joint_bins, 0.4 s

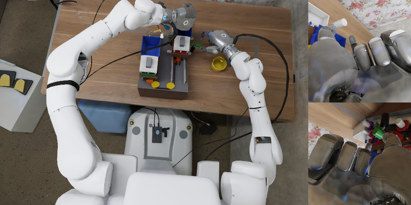R joints -48 -39 -9 -109 -37 1 36, 600 -154 174, 20 32 -92, -98 3 -20, 32, tips -63 -140 236, -59 -182 237, -29 -143 139, -8 -144 134, 11 -149 126. L joints -27 33 86 -78 93 -30 22, 687 -49 259, 85 -8 -51, -4 -100 8, 35, tips -66 144 221, -65 190 222, -33 153 124, -12 156 120, 8 161 112. Camera 107 43 1037, 20 2 -98, 8 -100 0

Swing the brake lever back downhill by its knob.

128 128 128 128 128 128 128 92 128 128 128 128 128 128 128 128 128 128 128 128 128 128 128 128 127 129 129 129 128 130 102 128 128 128 128 128 128 128 128 128 128 128 128 128 128 128
